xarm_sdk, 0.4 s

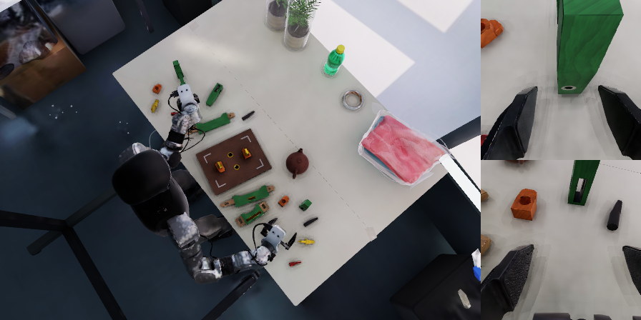R 274 -321 29, 88 13 -46, 22 -96 15, 82. L 291 325 35, 24 75 -62, 95 -31 0, 56. Camera 107 -282 1257, 15 21 -97, 79 -61 -1
right.set_servo_cartesian([274.0, -320.7, 28.7, 162.0, -61.4, 28.9])
right.set_gripper_position(850)
left.set_servo_cartesian([290.6, 325.2, 35.4, -179.8, -51.6, 71.7])
left.set_gripper_position(585)

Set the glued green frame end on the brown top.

left.set_servo_cartesian([296.0, 324.8, 40.1, -180.7, -52.9, 71.9])
left.set_gripper_position(580)
